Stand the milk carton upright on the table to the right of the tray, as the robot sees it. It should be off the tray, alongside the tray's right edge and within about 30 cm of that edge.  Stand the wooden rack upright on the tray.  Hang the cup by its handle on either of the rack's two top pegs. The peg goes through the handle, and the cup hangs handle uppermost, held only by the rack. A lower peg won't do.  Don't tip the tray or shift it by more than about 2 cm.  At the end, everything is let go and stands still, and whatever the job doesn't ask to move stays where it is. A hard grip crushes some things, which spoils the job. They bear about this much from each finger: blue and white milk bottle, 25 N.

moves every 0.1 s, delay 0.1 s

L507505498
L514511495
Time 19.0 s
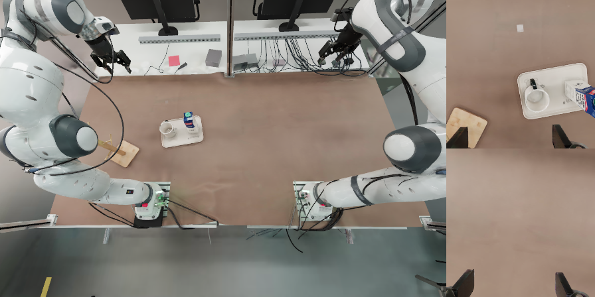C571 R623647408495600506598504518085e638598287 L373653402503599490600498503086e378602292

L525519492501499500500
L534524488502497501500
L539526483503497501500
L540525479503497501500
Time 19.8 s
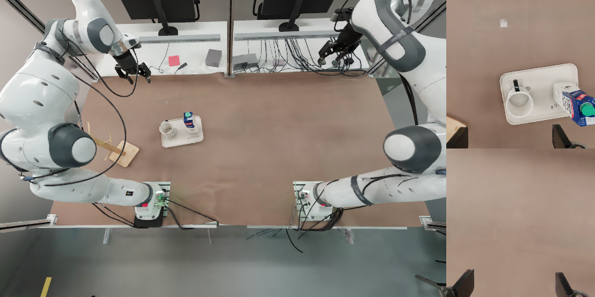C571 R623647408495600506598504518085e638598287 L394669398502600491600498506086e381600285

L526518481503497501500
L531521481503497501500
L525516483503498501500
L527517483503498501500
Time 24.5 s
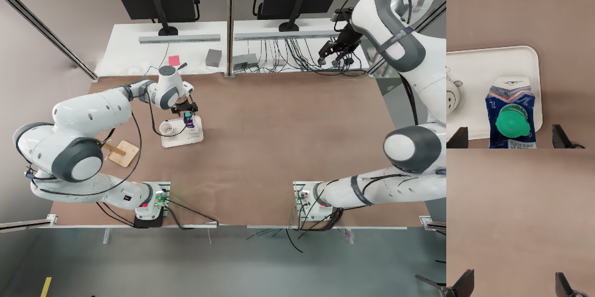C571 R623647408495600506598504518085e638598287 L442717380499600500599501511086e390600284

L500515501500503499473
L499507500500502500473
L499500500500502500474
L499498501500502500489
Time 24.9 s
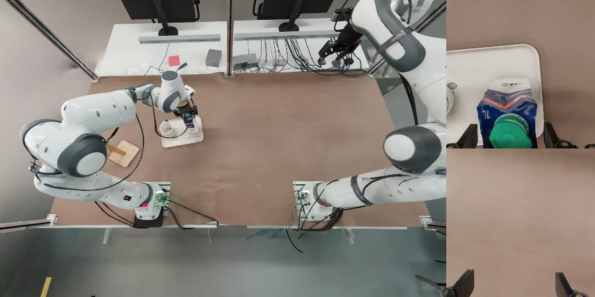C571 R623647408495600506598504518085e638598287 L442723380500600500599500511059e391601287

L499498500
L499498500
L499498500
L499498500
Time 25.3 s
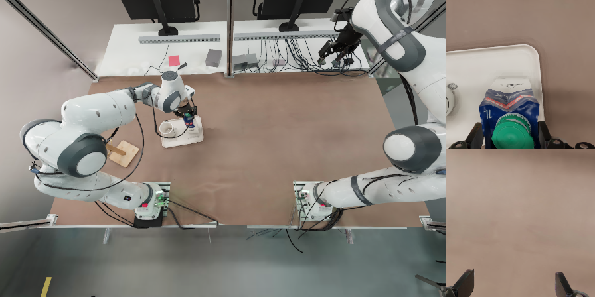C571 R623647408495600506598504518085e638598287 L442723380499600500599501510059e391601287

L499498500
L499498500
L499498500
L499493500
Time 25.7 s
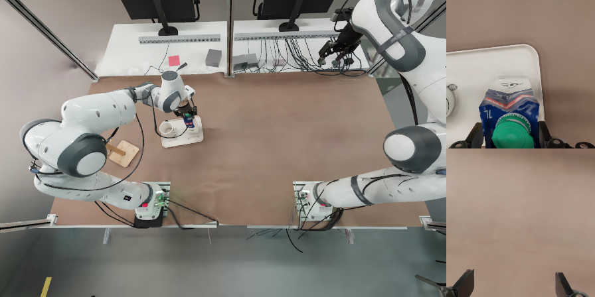C571 R623647408495600506598504518085e638598287 L442723380500600500600501509059e391601287

L499488500
L499475500
L498464499
L498463498
L498467497
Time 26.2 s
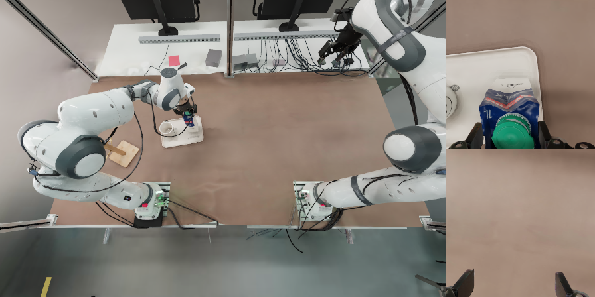C571 R623647408495600506598504518085e638598287 L443716381499600501600501509059e390601285

L498479496
L498490496
L499496496
L499499496
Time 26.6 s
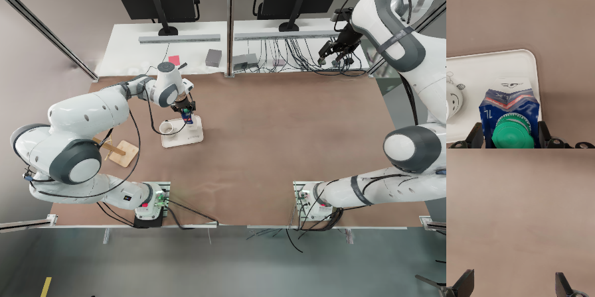C571 R623647408495600506598504518085e638598287 L442711381499600501600501509059e389600282

L499499497
L499499497
L500499497
L501498498
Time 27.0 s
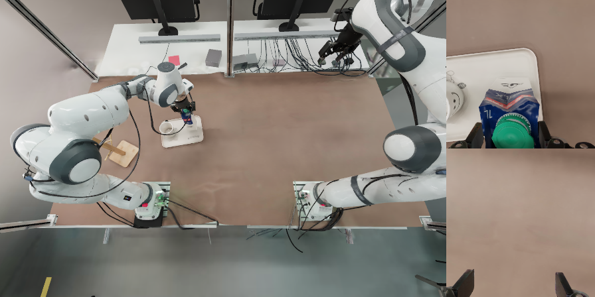C571 R623647408495600506598504518085e638598287 L442712380499600501600501509059e389600282

L502498499
L501498499
hold
hold
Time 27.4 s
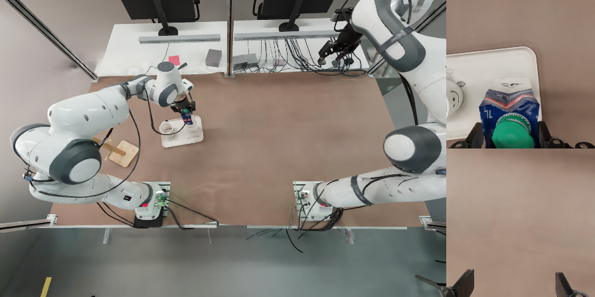C571 R623647408495600506598504518085e638598287 L442711380499600500600501509059e389600282

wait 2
L507500500
L515500501
L529501501
L543502502
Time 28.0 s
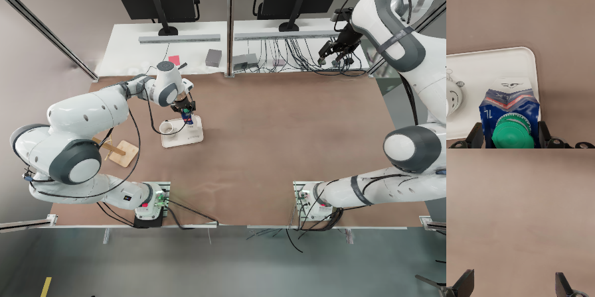C571 R623647408495600506598504518085e638598287 L443711380500600500600500509059e389600282

L548505503
L553509506
L553512508
L552513510
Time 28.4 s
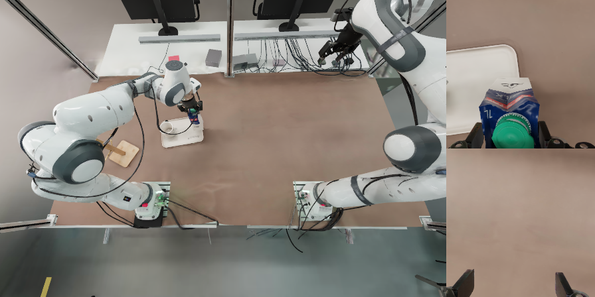C571 R623647408495600506598504518085e638598287 L455709379501600500600499508059e392601284

L552513511
L552512512
L550512513501499503500
L548517513501499503500
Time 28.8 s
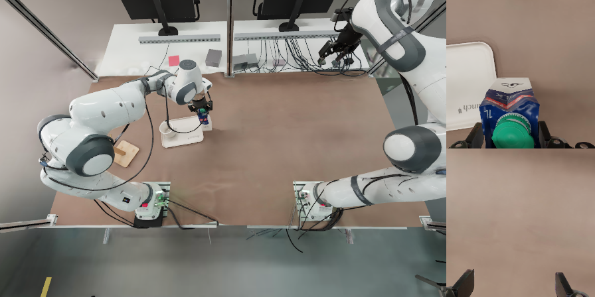C571 R623647408495600506598504518085e638598287 L470709379503600499600498508059e397604290

L543522512501499503500
L538525512501498503500
L528523511501498503500
L519524510501498503500
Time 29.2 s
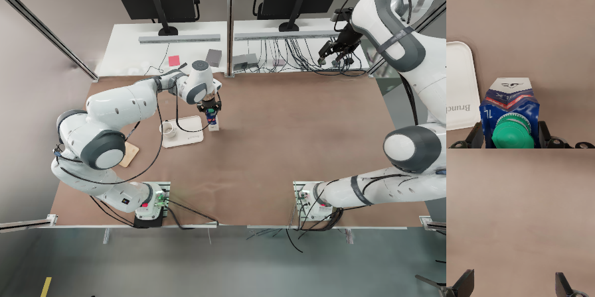C571 R623647408495600506598504518085e638598287 L481712380503600498600498508059e402608296

L512524509502499503500
L509523508502499503500
L508522508502499503500
L509521508503499502500
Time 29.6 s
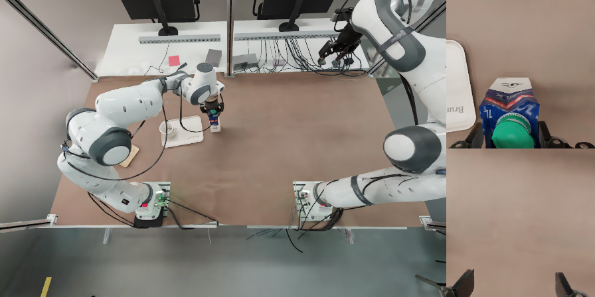C571 R623647408495600506598504518085e638598287 L483717380502600497600499508059e404610299

L510520509503499502500
L509520508504498502500
L509520508503498502500
L508520508503499502500
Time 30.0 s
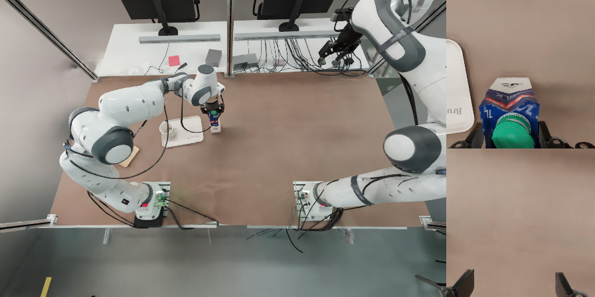C571 R623647408495600506598504518085e638598287 L484719381501600497600499508059e405611300

L507517507503499502500
L507515508504499502500
L507513508504499502527
L507512507504499502527
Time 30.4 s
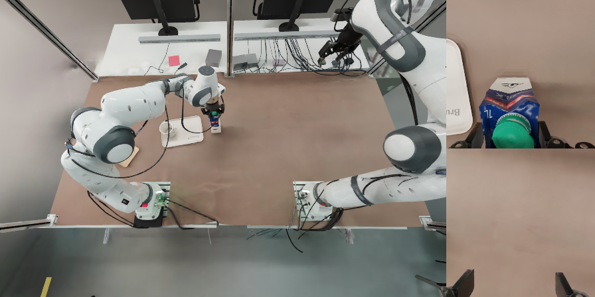C571 R623647408495600506598504518085e638598287 L484721381501600497600499508059e406612301

L507512507503499502526
L506512507503499502514
L506511505
L505509504
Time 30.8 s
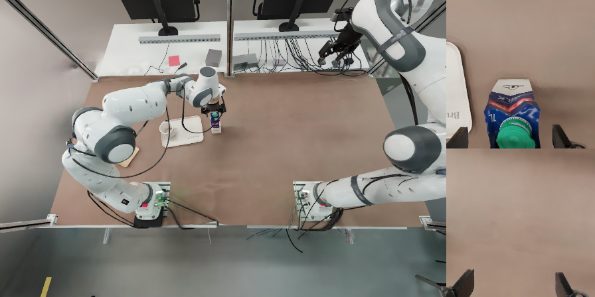C571 R623647408495600506598504518085e638598287 L485722382500600499600500508086e406612301

L503505503
L501501502
L499498501
L498497500
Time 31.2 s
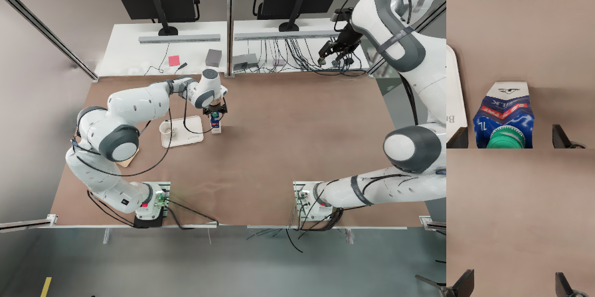C571 R623647408495600506598504518085e638598287 L486725382500600499600500509086e408614303

L498497499
L497498499
L497498498
L497498498
L497498498
L497498498
L497498498
L497498498
L497498498
L498498498
L498499498
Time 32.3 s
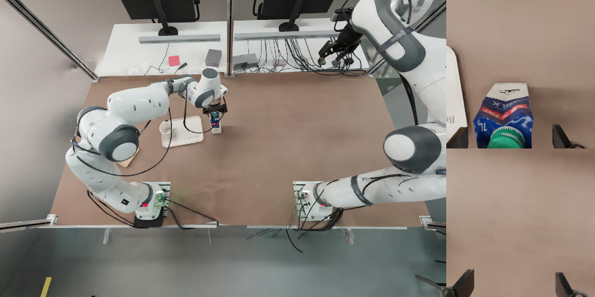C571 R623647408495600506598504518085e638598287 L486724383500600499600500509086e407614303

L498500498
L499501498
L499501499
hold
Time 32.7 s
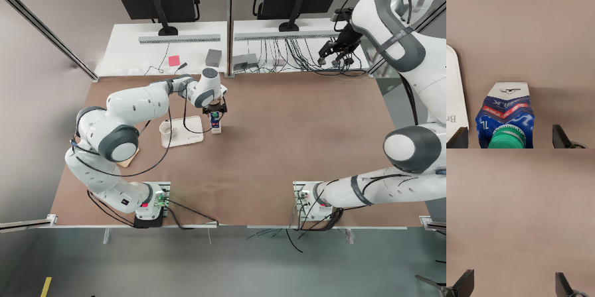C571 R623647408495600506598504518085e638598287 L486724383499600499600501509086e407614303

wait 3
L500491500
L500482500
L498460500
L496441499
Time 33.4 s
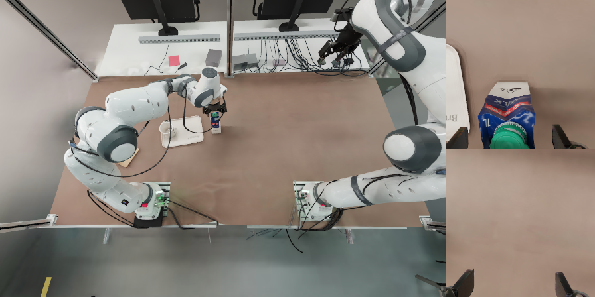C571 R623647408495600506598504518085e638598287 L485722382499600500600501509086e406612301

L479436498500500499476
L463440496499500498476
L454458494498500498477
L451474492498501498493
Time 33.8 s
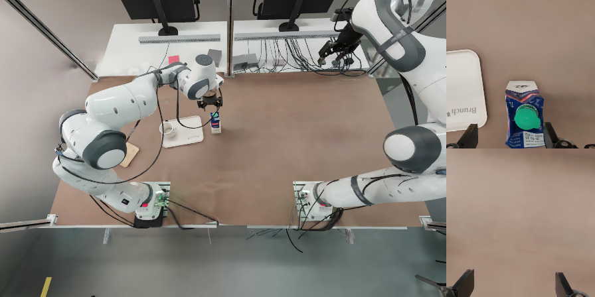C571 R623647408495600506598504518085e638598287 L478704383498600502600502509065e402607295

L454485490498501497500
L469493489497501497500
L471493489498501497500
L471490490498501497500
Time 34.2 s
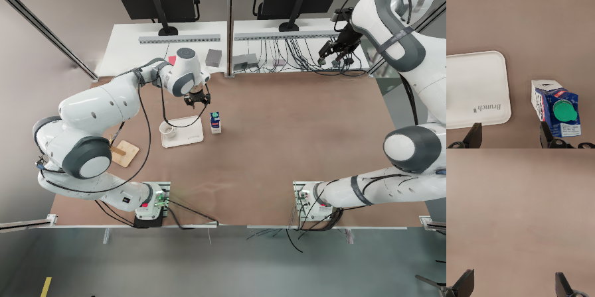C571 R623647408495600506598504518085e638598287 L463698382497600501599503510062e395602287

L466487491498501497500
L473488493498501497500
L470487492498501497500
L469486491499501496500
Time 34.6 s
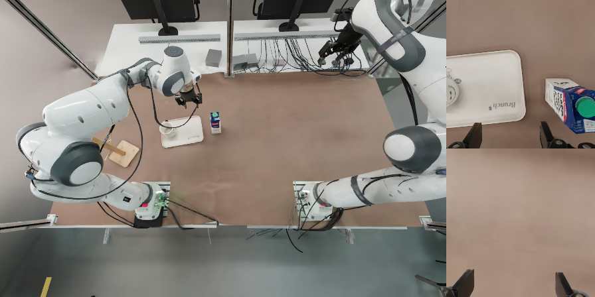C571 R623647408495600506598504518085e638598287 L451694380497600501599503510062e390599280

L465485491499501496500
L473487492499501496500
L471486492498501497500
L470486492498501497500
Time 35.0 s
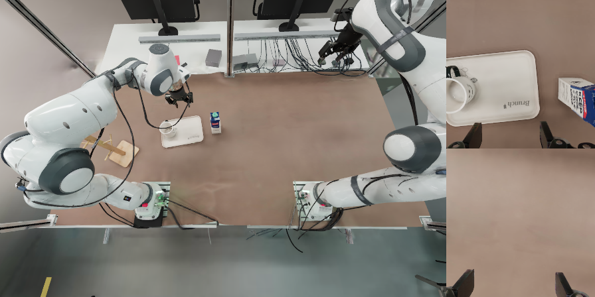C571 R623647408495600506598504518085e638598287 L441691379497600501599503510062e387598275

L466485492498502497500
L475488494499502496500
L473487493499501496500
L471486493499501496500
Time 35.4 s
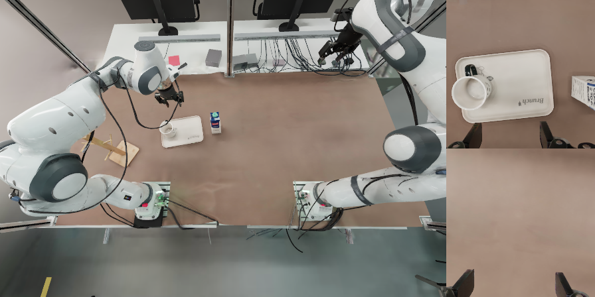C571 R623647408495600506598504518085e638598287 L429687378497600500599503510062e384597270

L467484492499501496500
L475486494499501496500
L473486493500502496500
L472486492500502496500
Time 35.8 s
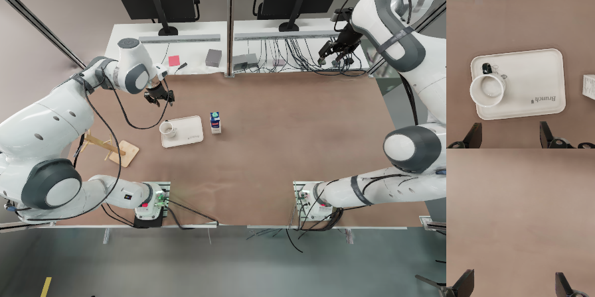C571 R623647408495600506598504518085e638598287 L418684377497600500599503510062e381596264

L467486491499502497500
L474488492499501497500
L472488491500501497500
L469489490500502497500
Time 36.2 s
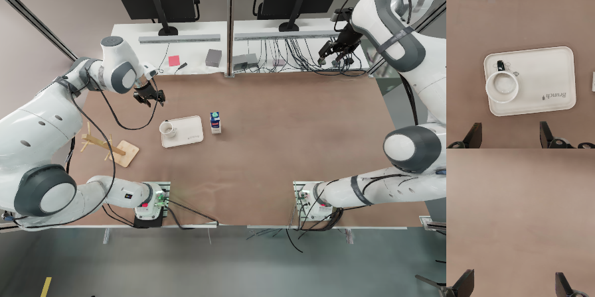C571 R623647408495600506598504518085e638598287 L406680374498600499599502510062e378596258

L464488489500502498500
L471490491
L469489490
L467490488
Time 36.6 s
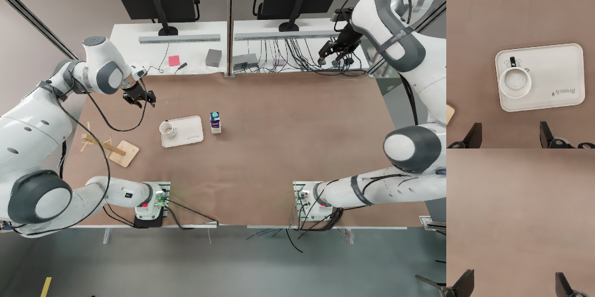C571 R623647408495600506598504518085e638598287 L396678370500600499599500510062e376597253

L461490486
L468491489
L467491488
L466491486
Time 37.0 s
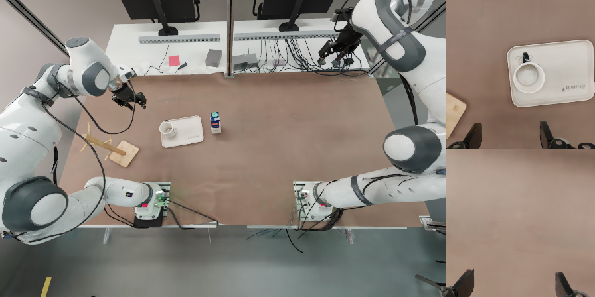C571 R623647408495600506598504518085e638598287 L386677367500600498599500510062e374598249

L461492484
L469492487
L468493485
L466493483
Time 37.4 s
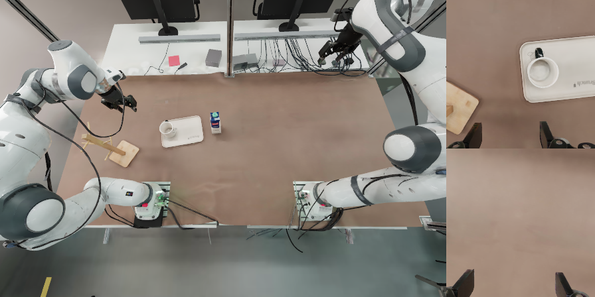C571 R623647408495600506598504518085e638598287 L375675362500600498599500510062e373599243

L461493481
L469493485
L468493484
L466493483502502500500
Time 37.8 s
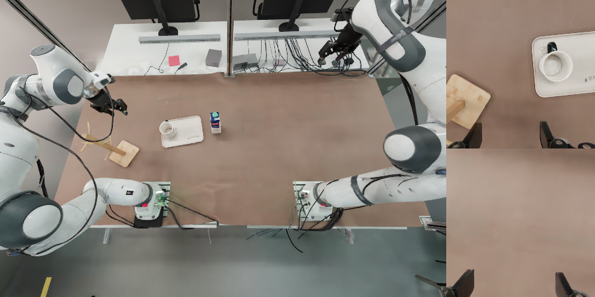C571 R623647408495600506598504518085e638598287 L365675356500600498599500510062e372600238

L461493481
L469493485
L468493484
L466492484
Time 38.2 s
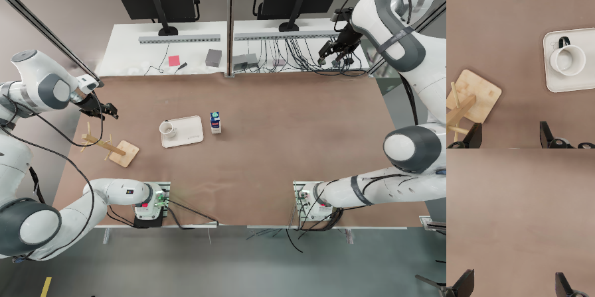C571 R623647408495600506598504518085e638598287 L354674351501600499599499510062e372602233

L461492482
L468493486
L467492485
L465492483
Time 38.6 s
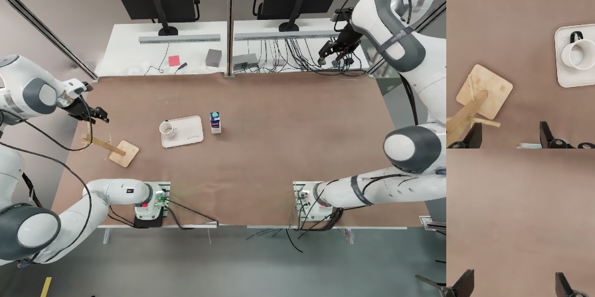C571 R623647408495600506598504518085e638598287 L344674345501600499599499510062e372603230

L461492481
L468492485
L469491485
L470491487
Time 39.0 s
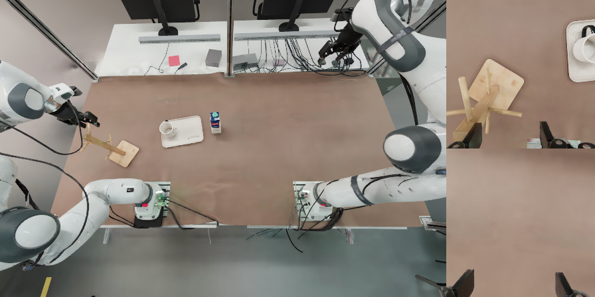C571 R623647408495600506598504518085e638598287 L334674340501600499599499510062e372604227

L471491488501503502500
L473491489
L477490492
L482489495
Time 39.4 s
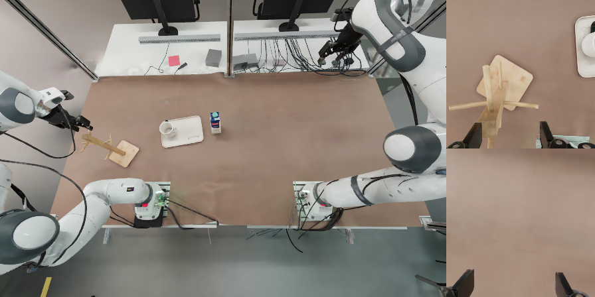C571 R623647408495600506598504518085e638598287 L325674335501600500600499509062e372605225

L484489496
L485488497
L485488497
L485488498
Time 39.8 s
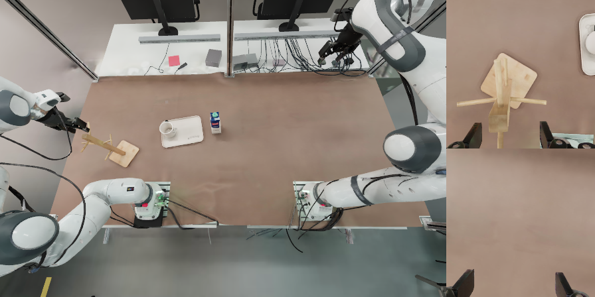C571 R623647408495600506598504518085e638598287 L323674333501600500600499509062e372605225

L485488498
L485488498
L488488499
L490489500
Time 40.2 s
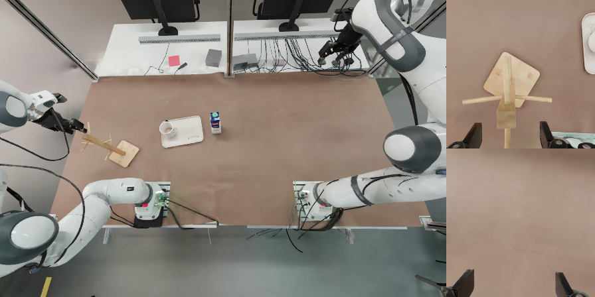C571 R623647408495600506598504518085e638598287 L320674332501600500600499509062e372606224

L492489501
L493489502
L493489502
L493489502
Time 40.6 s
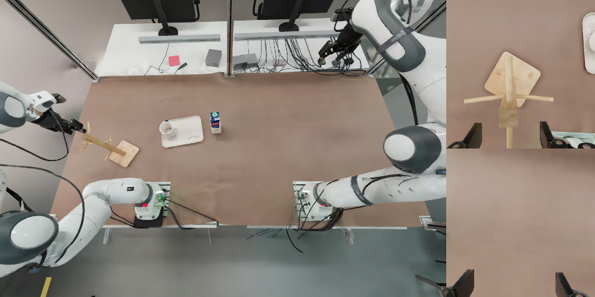C571 R623647408495600506598504518085e638598287 L320673332501600500600499508062e372606224

L494490502
L496494501
L498497501
hold
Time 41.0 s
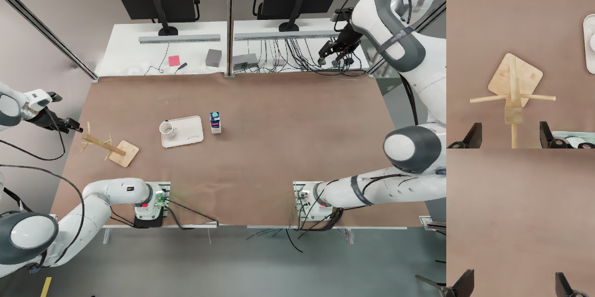C571 R623647408495600506598504518085e638598287 L318671332500600501600500507062e372606224

L500502501
L501502501
L500502502
L500502502
L500502501
L500502501
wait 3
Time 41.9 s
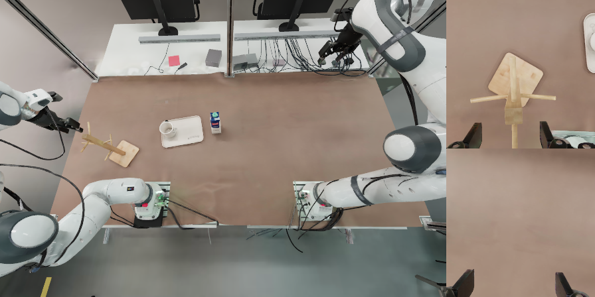C571 R623647408495600506598504518085e638598287 L318671332500600500600500507062e372605225

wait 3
L500508500
L501516500
L502529499
L501539499
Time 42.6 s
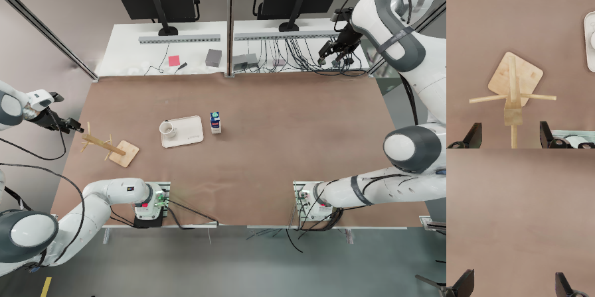C571 R623647408495600506598504518085e638598287 L318673332500600499600500507062e372605225

L501543499
L501542499
L500537500
L500532500
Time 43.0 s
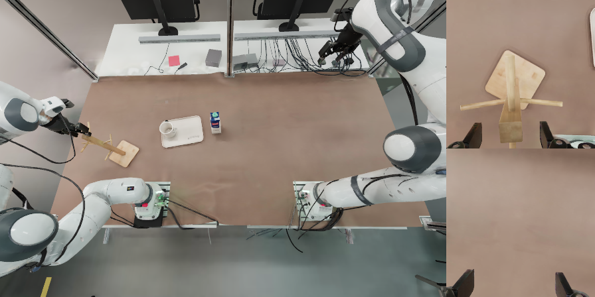C571 R623647408495600506598504518085e638598287 L319684332499600499600501506062e372605225

L500521500
L500513500
L499506501501498500460
L499504501501498500460
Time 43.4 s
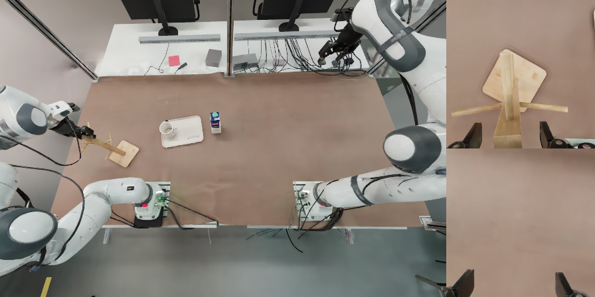C571 R623647408495600506598504518085e638598287 L319689331500600499600500506061e372605226

L499503501501498500460
L499503501501498500460
L499503501501499500469
L501503500501499499474
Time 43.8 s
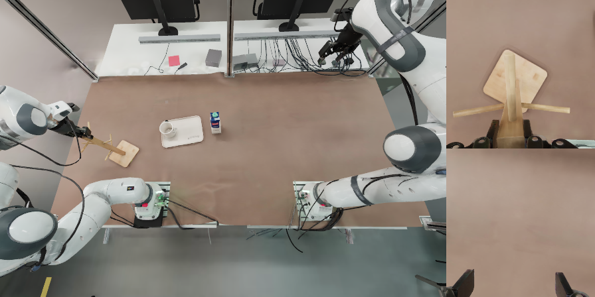C571 R623647408495600506598504518085e638598287 L319690332500600499600501507026e372605226

L501503500501499499474
L502503500500500499474
L502503500
L502503500
L502503500
L502503500
L502494500
L502485500
L502462500
L502439500
L502417501
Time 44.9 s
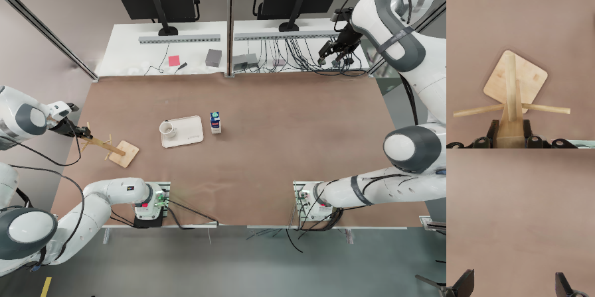C571 R623647408495600506598504518085e638598287 L318688331500600499600500508026e372605226

L504426504
L507422505503501499490
L510435504503502499490
L511441503502502498490
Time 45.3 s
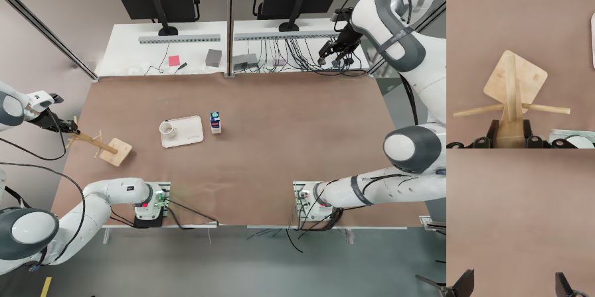C571 R623647408495600506598504518085e638598287 L316671331498600498600502509026e372605226

L511455503502502498490
L511467503502502498490
L510476503501502498490
L511480502501502497490
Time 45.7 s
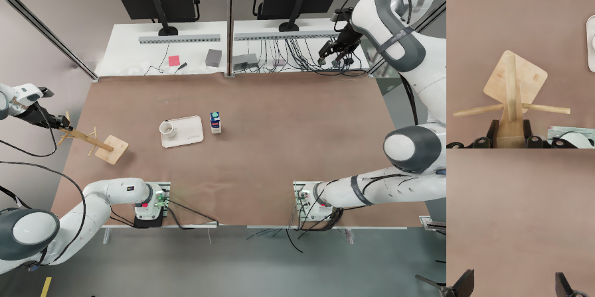C571 R623647408495600506598504518085e638598287 L316663331498600499600502510026e372605226

L511480502501502497490
L510480503501502498490
L508482503501502499490
L504487502
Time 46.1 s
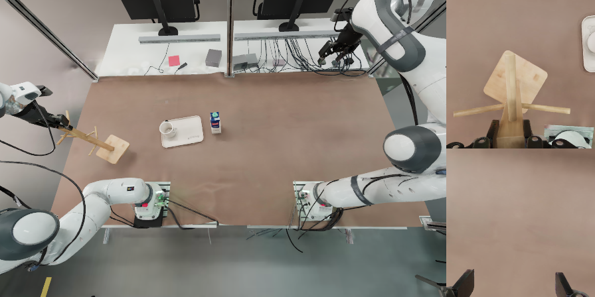C571 R623647408495600506598504518085e638598287 L318661331500600499600501509026e372605227

L502494501
hold
L499502499
L499503499
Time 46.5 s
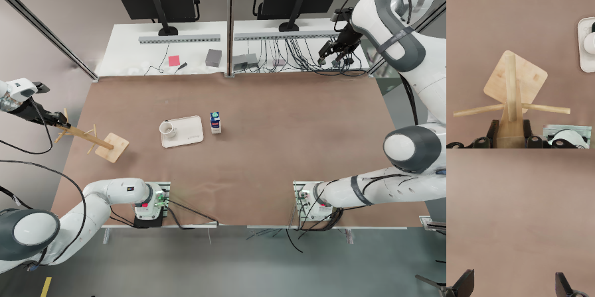C571 R623647408495600506598504518085e638598287 L319658332499600500600501508026e372604227

L499503499
L499503500
L499503500
L499503500
L499502500
L499502500
hold
